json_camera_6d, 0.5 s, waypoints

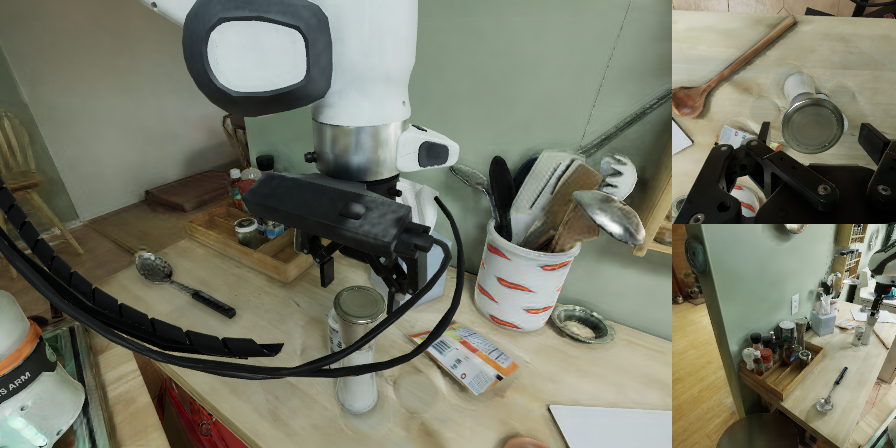R 28 90 402, 2 87 50, -83 -26 50, 88. Camera 478, -2 -87 -50
{"arm": {"position": [0.028, 0.090, 0.402], "rotation": [-0.558, 0.423, -0.714, -0.829, -0.259, 0.495], "gripper": 0.088}}

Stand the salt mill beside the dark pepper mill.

{"arm": {"position": [0.031, 0.116, 0.415], "rotation": [-0.559, 0.417, -0.717, -0.829, -0.258, 0.496], "gripper": 0.088}}
